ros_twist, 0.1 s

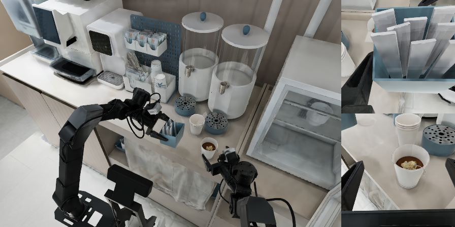R 375 -140 138, 70 69 -18, 71 -71 1, 101. L 368 61 177, 5 -94 -34, -100 -6 1, 80. Camera -127 -186 880, 61 29 -73, 43 -90 -1

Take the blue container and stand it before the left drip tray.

right_twist: {linear: {x: 0.081, y: 0.029, z: -0.045}, angular: {x: 0.05, y: -0.05, z: -0.65}}
right_gripper: {position: 0.094}
left_twist: {linear: {x: 0.100, y: 0.232, z: -0.076}, angular: {x: 0.07, y: -0.03, z: 1.18}}
left_gripper: {position: 0.074}
